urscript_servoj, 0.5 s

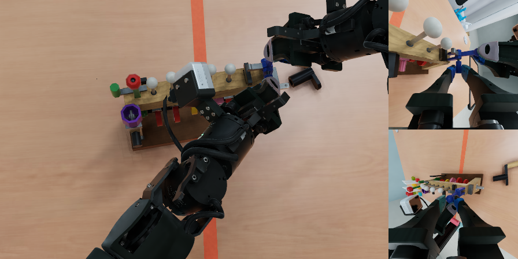R joints 38 28 -27 69 74 -7 -76, 360 -100 192, 18 60 -78, 10 -80 -59, 14. L joints -7 -1 41 79 -71 18 4, 327 -88 154, 73 -55 -41, 6 -55 84, 10. Camera 40 25 918, 30 -2 -95, -6 -100 0
servoj([0.6715, 0.4927, -0.4675, 1.2093, 1.2953, -0.1138, -1.3258]) # right
rq_move(217) # right
servoj([-0.1293, -0.0238, 0.7129, 1.3867, -1.2451, 0.3055, 0.0658]) # left
rq_move(228) # left

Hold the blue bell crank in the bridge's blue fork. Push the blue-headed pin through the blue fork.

servoj([0.6643, 0.4965, -0.4607, 1.2131, 1.3002, -0.1107, -1.3233]) # right
rq_move(255) # right
servoj([-0.1068, 0.0184, 0.7254, 1.3542, -1.2131, 0.2915, -0.0371]) # left
rq_move(255) # left
